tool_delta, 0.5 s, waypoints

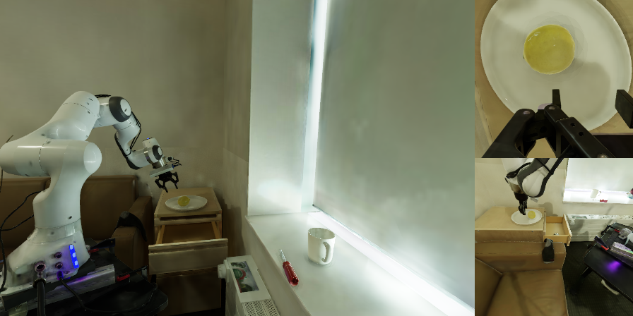R -405 411 1429, 32 93 18, -92 35 -16, 60. Camera 520, 0 14 99, 100 -2 0

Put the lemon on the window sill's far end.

R545452501470478504519
